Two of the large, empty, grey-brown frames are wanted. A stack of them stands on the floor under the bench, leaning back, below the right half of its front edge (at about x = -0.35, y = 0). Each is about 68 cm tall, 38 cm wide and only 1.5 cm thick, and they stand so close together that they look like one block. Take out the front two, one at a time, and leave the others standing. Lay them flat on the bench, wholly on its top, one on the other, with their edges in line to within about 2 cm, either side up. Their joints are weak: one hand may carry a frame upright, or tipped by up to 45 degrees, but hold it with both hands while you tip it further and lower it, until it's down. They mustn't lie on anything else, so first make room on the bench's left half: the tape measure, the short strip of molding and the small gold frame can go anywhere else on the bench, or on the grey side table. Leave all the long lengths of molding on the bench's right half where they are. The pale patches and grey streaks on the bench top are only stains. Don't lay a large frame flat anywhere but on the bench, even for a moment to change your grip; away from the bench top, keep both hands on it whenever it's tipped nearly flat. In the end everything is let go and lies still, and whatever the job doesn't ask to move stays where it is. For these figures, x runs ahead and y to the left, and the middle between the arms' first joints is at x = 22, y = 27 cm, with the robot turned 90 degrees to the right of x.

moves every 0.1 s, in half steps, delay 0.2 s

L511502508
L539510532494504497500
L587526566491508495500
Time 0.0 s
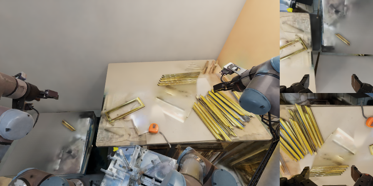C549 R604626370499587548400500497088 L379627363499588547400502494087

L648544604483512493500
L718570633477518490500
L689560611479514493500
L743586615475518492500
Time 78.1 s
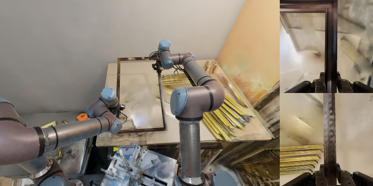C549 R537686481499596526400499499027 L452709396499596527400500497027

R484548498490500498490 L480520485490500500490
R483548495490500498490 L480520485490500500490
R485546496490500498490 L480520485490500500490
R485548496490500498490 L480520487490500500490
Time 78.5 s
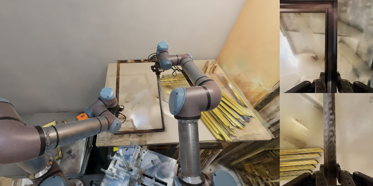C549 R535691481499597522400500498027 L450711394500597523400500497027

R485548496490500500490 L480520487490500500490
R485550496490500500490 L480520487490500500490
R485548496492500501490 L482518487490500500490
R484548498492500501490 L481518489490500500490
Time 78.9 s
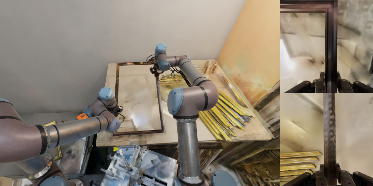C549 R533696480499598519400500498027 L448713393500598520400500497027

R484548498490500500490 L481520489490500500490
R484548498490500498490 L481520489490500500490
R484548498490500498490 L481518489490500500490
R484548498490502498490 L481518491490500500490
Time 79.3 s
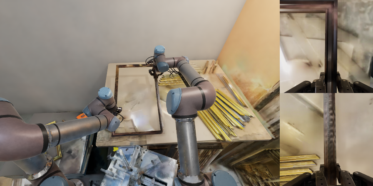C549 R532701480499599516400499498027 L446715392500599516400500497027

R484548498490502498490 L481518491490500500490
R485550496490502500490 L481518491490502500490
R486548496492500501490 L481518491490502500490
R485548496492500501490 L481518491490500500490
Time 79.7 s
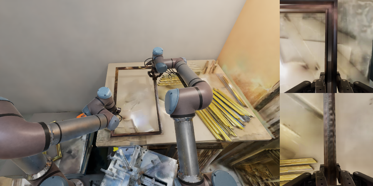C549 R529707479500599511400500499027 L443717391500599512400500497027

R484548498490500500490 L481518491490500500490
R484548498490500498490 L481518493490500500490
R484548498490500498490 L483518493490500500490
R486546498490500498490 L483518493490500500490
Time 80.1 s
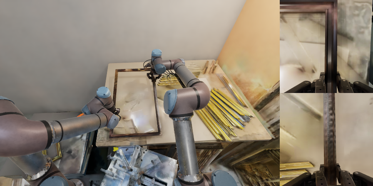C549 R527712479499600508400500499027 L441720390500600508400500497027

R486544498492500499490 L485518494492500499490
R488542498492500499490 L485516496492500499490
R488540498494500501490 L486516496494500499490
R490536498494500501490 L488514496494500499490
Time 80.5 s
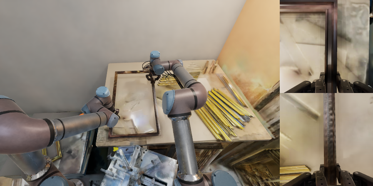C549 R526716479500600504400500499027 L440721390500600505400500497027

R492532499 L490512496
R494530499 L492512497
R494528499 L492514497496500501490
R496526499496500499490 L494514497
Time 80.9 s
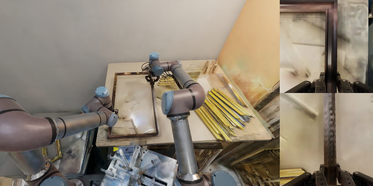C549 R524720478500600502400500499027 L438723390500600502400500497027

R496524499 L494514497
R498522500 L496514497
R498520498 L496512497
R500520498 L496512497
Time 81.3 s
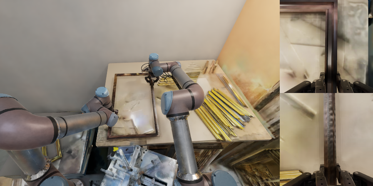C549 R524723478500600501400500498027 L437725390500600501400500497027

R498518498 L496510497
R498518500 L496510497
R498518498 L499510496
R500518500 L499508496498500500490
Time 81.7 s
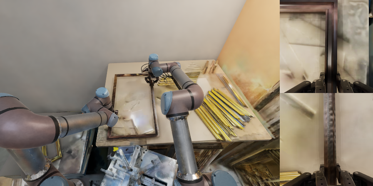C549 R523724478500600501400500499027 L437726390500600501400500497027

R500516498 L499508496
R500516500 L498508498
R500516500 L498508498
R500516500 L498508498
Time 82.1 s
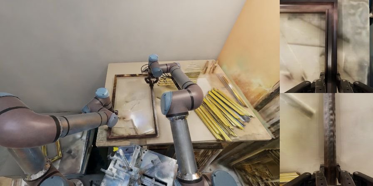C549 R523726478500600501400500498027 L437727390500600501400500497027

R502516500 L498508498
R502514498 L500508498
R502514498 L498508498
R502514498 L498510498
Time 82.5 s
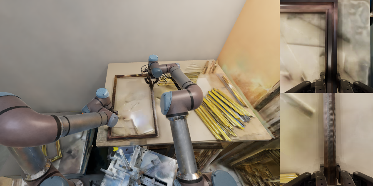C549 R523727478500600501400500498027 L437728390500600500400500497027

R500514498 L498508498
R500512498 L498508498
R500510498 L499506496
R500510498 L499504496
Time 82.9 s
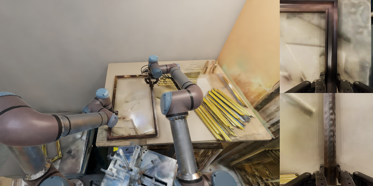C549 R523727478500600501400500498027 L437729390500600500400500497027

R500508498 L499502496
R500508500 L499502496
R500506500
hold
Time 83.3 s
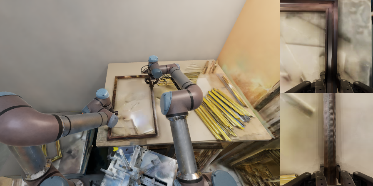C549 R523728478500600500400500499027 L437729390500600500400500497027

hold
hold
hold
hold
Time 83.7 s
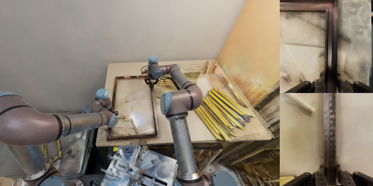C549 R523729478500600500400500499027 L437729389500600500400500497027

R502496502
R502496502
R502496502
R502496502
R502498502 L500502498
R502500502
L500504498
hold
R502500502500500500529 L500504500500500500529
R502498502500500500529 L500502500500500500529
R502498502500500500529 L500502500500500500529
R502496500500500500529 L500502498500500500529
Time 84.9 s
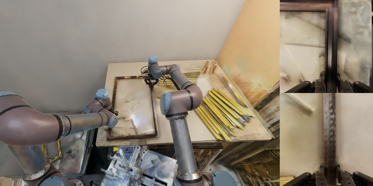C549 R523730478500600500400500499027 L437730389500600500400500497027

R500498500498500500524 L502500500500502500523
R500498498498500500510 L502500500500502500507
hold
hold
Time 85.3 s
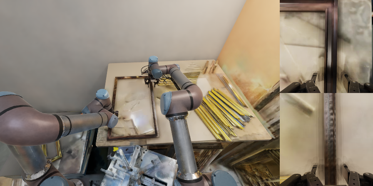C549 R523729478500600500400500499056 L437730389500600500400500497056

hold
hold
hold
hold
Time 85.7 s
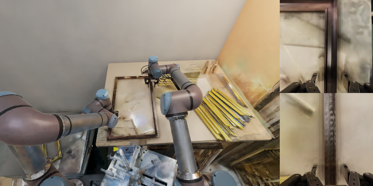C549 R523729478500600499400500499056 L437730389500600500400500498056

hold
R500496500 L500496500
R500492500 L498490500
R500482500 L498480500
R500472500 L498470500
R500462500 L500462500
R500452502 L500458500
R500448502 L500456500
R500448502 L500456500
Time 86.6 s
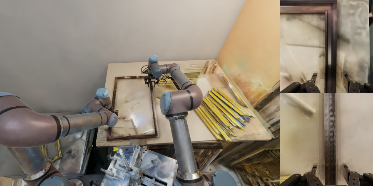C549 R523727478500600499400500499056 L437727389500600500400500498056

R500448502 L500456500
R500448502 L500456500
R500454502 L500460500
R500460502 L500466500
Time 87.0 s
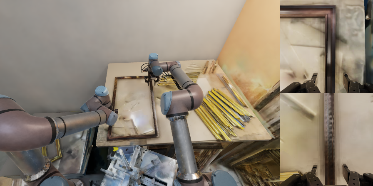C549 R523722478500600499400500499056 L437722389500600500400500498056

R500470502 L500476500
R500478502 L500484500
R500484502 L500490500
R500486500 L500494500
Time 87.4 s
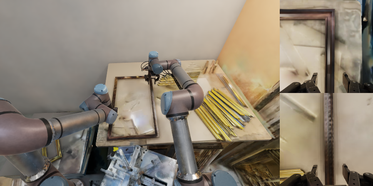C549 R523718478500600499400500499056 L437718389500600500400500498056

R500490500
R500492500
hold
hold
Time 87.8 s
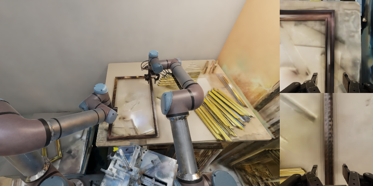C549 R523717478500600499400500499056 L437717389500600500400500498056

hold
R500504500
R500504500
R500504500
R500504500
R500504500
R500504500
R500504500
R504500501502500500500
R517490507506502503500
R538474514510504504500
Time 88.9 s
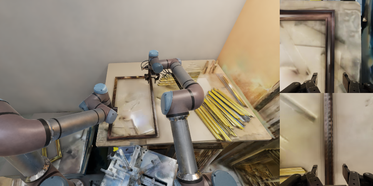C549 R523716478500600499400500499056 L437717389500600500400500498056

R565450522517506507500
R593424529525508510500
R621408529531508511500
R646388525539510512500
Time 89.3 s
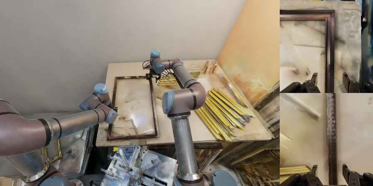C549 R527715480499600503400499500056 L437717389500600500400500498056

R670374516545512513500
R688360503551512512500
R703350483555512511500
R711344460558512507500
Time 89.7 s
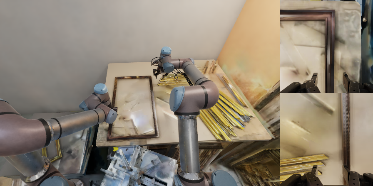C549 R544703483494598517400493504056 L437717389500600500400500498056

R662378461546510503500
R663376443546510501500
R662376422549510498500
R670368397556512495500
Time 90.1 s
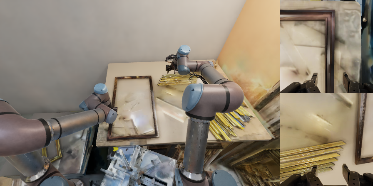C549 R568687480492592538401489507056 L437717389500600500400500498056

R672362371558512491500
R663366351560512489500
R647374337559512485500
R628388330555510482500
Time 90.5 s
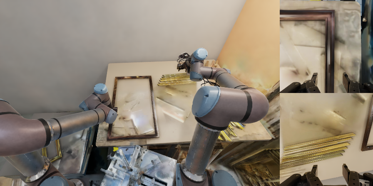C549 R588672470496582557401488509056 L437717389500600500400500498056

R606402328552510480500
R585416335546510479500
R565430346542508480500
R545442365535508483500
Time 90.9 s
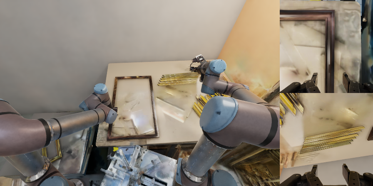C549 R606657448505565576401493512056 L437717389500600500400500498056

R531456390527506484500
R519468418520504489500
R510480447513502492500
R505486468507502495500
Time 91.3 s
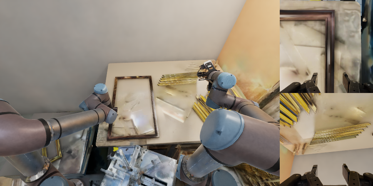C549 R611651432511553584401498514056 L437717389500600500400500498056

R503492482
R501494492
R501496496
R501496496
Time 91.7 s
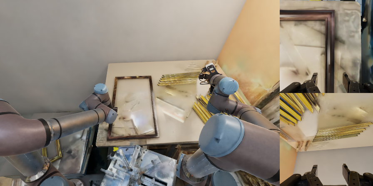C549 R612650429513551585401500515056 L437717389500600500400500498056

R500496498
hold
hold
hold
hold
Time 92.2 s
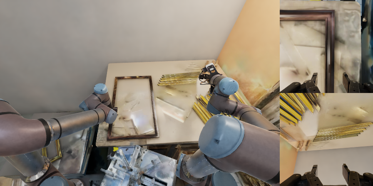C549 R612649429513550585401500515056 L437717389500600500400500498056

L503500507
L510498524506502499500
L524494550516508499500
L539492585527512498500
L558484618539518498500
L578474650551522498500
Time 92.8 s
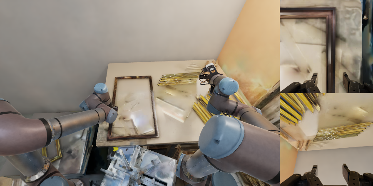C549 R612649428513550585401500515056 L438717392500600503400500499056

L594462675561524499500
L611446694571526499500
L624430706579526500500
L634412707585524499500
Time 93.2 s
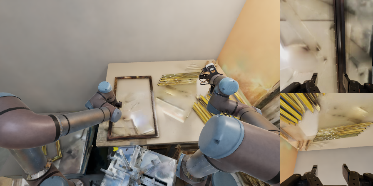C549 R612649429513550585401500515056 L447714409502598522400500507056

L638396702589520500500
L638382690593516498500
L633372671593512498500
L624366649594506496500
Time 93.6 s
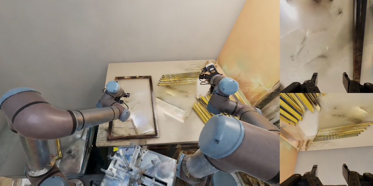C549 R612649429513550585401500515056 L462704434506584554402496517056

L612364623592500494500
L599368594588494492500
L583378568583490489500
L564390542577486488500
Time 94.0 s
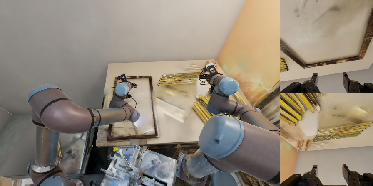C549 R612649429513550585401500515056 L478688453510557582402491519056

L548408520569482485500
L532426503561480483500
L520444491553480484500
L511460481543480482500
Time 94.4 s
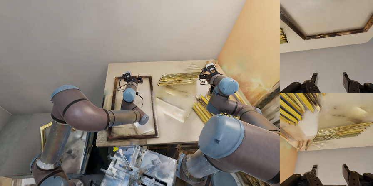C549 R612649429513550585401500515056 L487673460508527596401491510056

L503474478535482485500
L499484480526486486500
L499494484520490491500
L498498490511494494500
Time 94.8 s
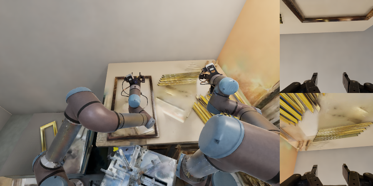C549 R612649429513550585401500515056 L488667459501507600400496501056

L499502494507496497500
L501504496
L500504498
L500504498
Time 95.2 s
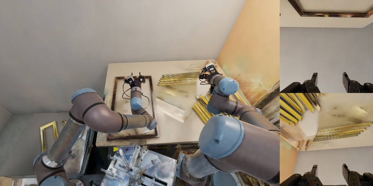C549 R612649429513550585401500515056 L488666457498500600400500498056

L500504500
hold
hold
hold
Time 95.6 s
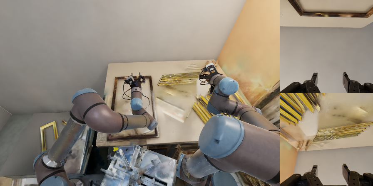C549 R612649429513550585401500515056 L488666457497500600400500497056

R506500499502500500500
R528498500506502503500
R563494500509504505500
R606492496515508506500
R649490491519512509500
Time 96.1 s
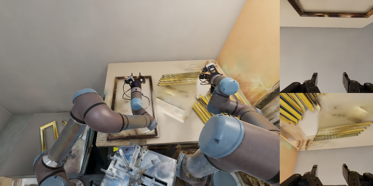C549 R613649429513550586401500515056 L488667457497500600400500497056

R692484477525516510500
R727482457531520509500
R756478431535522508500
R704482437528516504500
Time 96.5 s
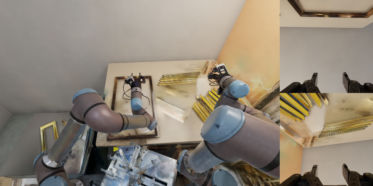C549 R633647427516542589402494520056 L488667457497500600400500497056

R716482412528518500500
R725480383531518499500
R680486401525514498500
R695486369527516496500
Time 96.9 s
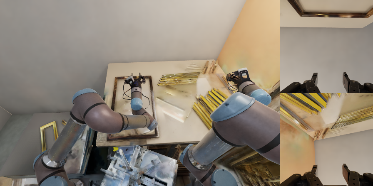C549 R660644419523531592404489527056 L488667457497500600400500497056

R698486337528516492500
R657490363521514493500
R662492331522514489500
R656496304520514487500
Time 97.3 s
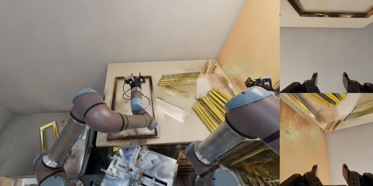C549 R681643405528521594406488531056 L488667457497500600400500497056

R620500339514512488500
R616504314514512486500
R602508299513514484500
R593512282511514481500
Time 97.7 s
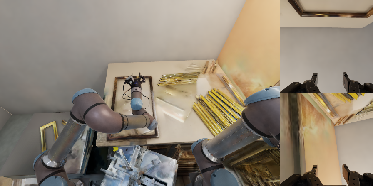C549 R699641385535511593407490536056 L488666457497500600400500497056

R580516276509514481500
R562520285507512483500
R542522310504510485500
R526522344502508488500
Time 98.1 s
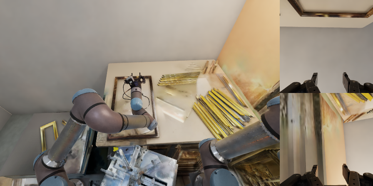C549 R711642360540504591409495541056 L488666457497500600400500497056

R516518387501506492500
R507514426501504494500
R505508458
R501506478
